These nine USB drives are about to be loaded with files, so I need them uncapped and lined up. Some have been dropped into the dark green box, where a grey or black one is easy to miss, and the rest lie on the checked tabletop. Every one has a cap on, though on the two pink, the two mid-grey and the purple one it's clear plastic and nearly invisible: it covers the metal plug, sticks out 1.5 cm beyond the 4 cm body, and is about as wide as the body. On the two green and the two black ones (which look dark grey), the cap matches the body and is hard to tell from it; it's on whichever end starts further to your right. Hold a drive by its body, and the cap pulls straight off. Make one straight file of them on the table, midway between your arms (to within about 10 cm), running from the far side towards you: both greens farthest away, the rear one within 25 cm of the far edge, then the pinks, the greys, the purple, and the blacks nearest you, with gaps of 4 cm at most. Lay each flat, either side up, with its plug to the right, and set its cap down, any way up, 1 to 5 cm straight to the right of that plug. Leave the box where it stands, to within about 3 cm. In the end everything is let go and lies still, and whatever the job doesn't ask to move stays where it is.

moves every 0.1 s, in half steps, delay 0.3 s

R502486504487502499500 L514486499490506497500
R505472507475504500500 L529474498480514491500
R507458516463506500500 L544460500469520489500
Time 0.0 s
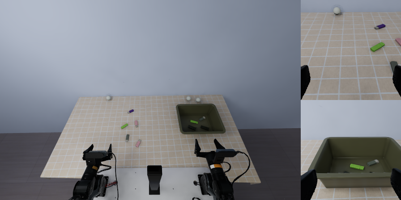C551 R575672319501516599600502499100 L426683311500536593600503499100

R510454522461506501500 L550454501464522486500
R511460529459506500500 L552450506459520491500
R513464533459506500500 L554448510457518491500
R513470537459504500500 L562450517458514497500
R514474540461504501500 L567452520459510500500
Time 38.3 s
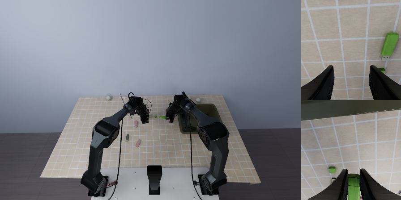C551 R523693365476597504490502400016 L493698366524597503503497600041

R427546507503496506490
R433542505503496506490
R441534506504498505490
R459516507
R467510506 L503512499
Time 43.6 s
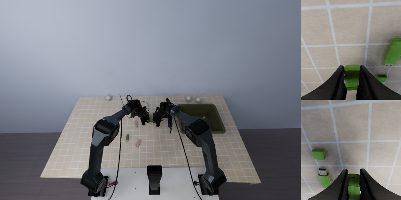C551 R503707369471595507495506400016 L494705367535594502502497600017

R538522510495502485490 L466522515
R535522511495502488490 L464522514
R534524513495502488490 L465524512
R534524513495502488490 L465524512
R535520511495502488490 L466520511
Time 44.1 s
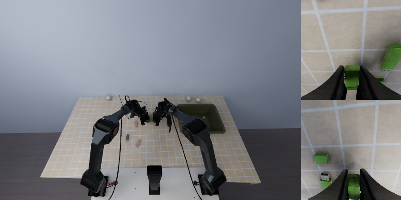C551 R503709370475596506495505400016 L494708369540592501502498600017

R536514509497502489490 L467516509
R537512507497502489490 L467512509
R537512507498502492490 L468512507
R536510509498502492490 L468510507
R536510509498502492490 L468510507
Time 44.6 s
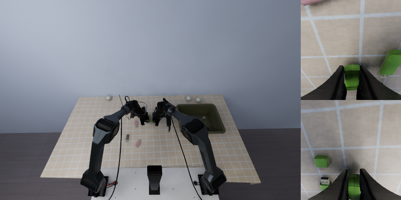C551 R503711371476597506495505400016 L494709369540592501502497600017

R537512507498502492490 L468512507
R537510507498502492490 L468512507
R537512507498502492490 L468512507
R537512507498502492490 L468512507
R537510507498502492490 L468510507
R537512507498502492490 L470510508
R534496505496502495490 L472494505499498511490
R533482503497502498490 L476478502500498516490
R528480495496502502490 L483474497501498523490
R524482491498502503490 L492474491502498524490
R519488488498502503490 L496482486502500522490
R513492489498500503490 L497488489501498519490
R510492494 L495490493501498514490
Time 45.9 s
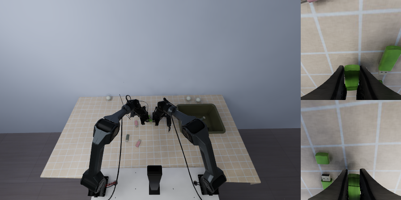C551 R503709370474596506494504400016 L494707369533594502503497600017

R507494495 L499492493501498510490
R504496493 L502494492501500507490
R501498494 L506498490
R499498493 L509498489
R498498495 L505498491
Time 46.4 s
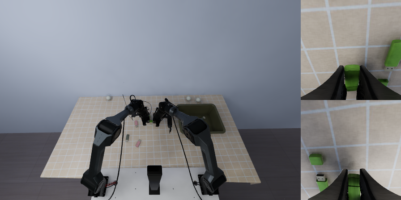C551 R503709368473596504493503400016 L495706367525597503503496600017

R500496496 L504498493
R499496497 L503496495
R501496498 L503496495
R501496498 L500496496
R501494498 L500496496
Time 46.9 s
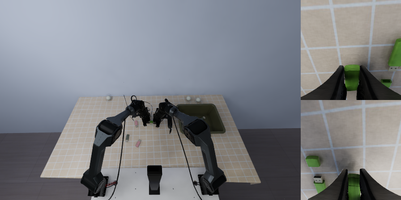C551 R504709367473596504493503400016 L495707366524597502504497600017

R501496498 L502496497
R501496498 L503496495
R501494498 L503496495
R501494498 L502496497
R501494498 L500496496
R501496498 L502496497
R499494497 L502496497
R501496498 L503496495
R501496498 L502496497
R501496498 L502496497
R499496497 L502496497
R501496498 L503496495
R500496500 L502496497
R500494500 L501496498
R500494500 L501494498
R499494502 L501496498
R499496502 L501496498
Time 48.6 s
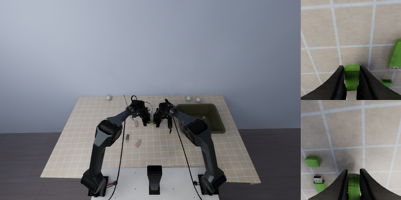C551 R504709367473596505493503400016 L495707366524597502503497600017

R499494502 L501496498
R499494502 L501496498
R504496500 L497494498
R509496500 L491494500
R516500500 L485494498
R523502499 L480496498
R531504502 L474496501
R538506506 L470496504
R539506508 L469496506
R534506505 L475492504
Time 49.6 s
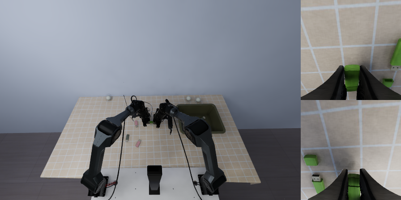C551 R505709366472596505494503400016 L494706365524597502504497600017

R533510503 L482486504
R533512503 L482482504
R530510503 L485484503
R526510503 L486484504
R519508504 L494486503
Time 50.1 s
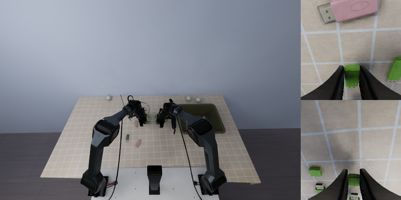C551 R511709366473596504494503400016 L487707365522598501503498600017

R513508505 L501488503
R497504514500500496490 L513490517502498485490
R485502522499500493490 L522492526501498478490
R484502521499500493490 L522494526501498478490
R490512513497500489490 L520504525502500480490
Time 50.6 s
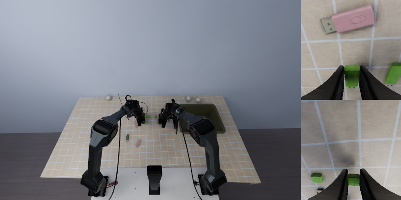C551 R513709367472596505494503400016 L486706365522597501503498600017

R493518508495500488490 L519510520503500483490
R495520509495500488490 L517512519502500485490
R496520507497500489490 L514510520503498486490
R499518506496500491490 L512508516502498488490
R500520504498500492490 L510508515503500490490
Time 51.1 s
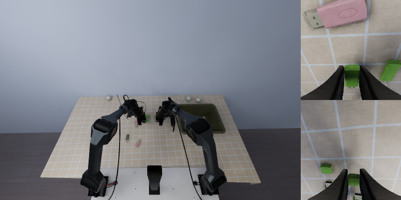C551 R508708371475597506494505400016 L488708368533594500503499600017

R502524504497500494490 L509510512503500495490
R502526504497498494490 L508512509
R504522505497498494490 L508506509
R505516503 L508502509
R507512499 L508502509
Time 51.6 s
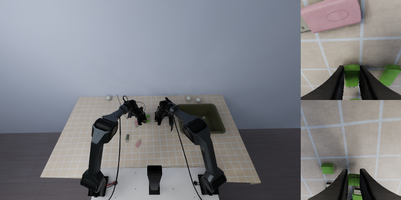C551 R507710372478597506493505400016 L488711369536593500503499600017

R508512498 L508502509
R508512498 L508502509
R507512499 L508502509
R507512499 L508502509
R508512498 L506502506
R508514498 L503502502
